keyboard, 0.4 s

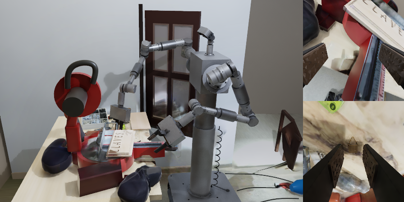R -223 825 1683, -11 99 -12, 78 1 -63, 27. L 11 715 1285, -77 63 -7, -40 -39 83, 78. Camera 847, 0 34 94, 100 0 0

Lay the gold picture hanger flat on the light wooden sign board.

R> f4 s1 x1
